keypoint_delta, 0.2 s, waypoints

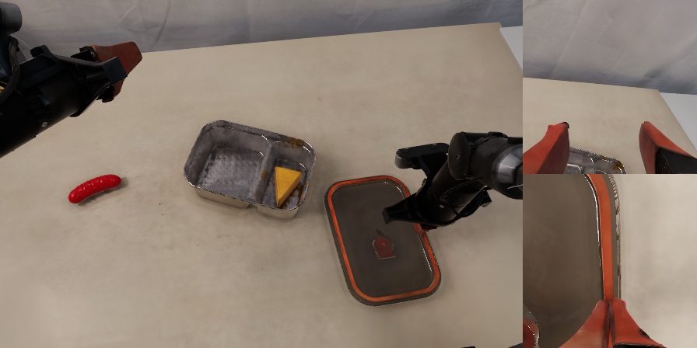R 268 670 296, -1 100 3, 98 0 17, 2. L -169 359 361, 46 32 83, 82 -51 -26, 49. Camera 717, 0 86 50, 100 0 0

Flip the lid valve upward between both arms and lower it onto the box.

R492464506493499514484500513 L500500500504498499496502501
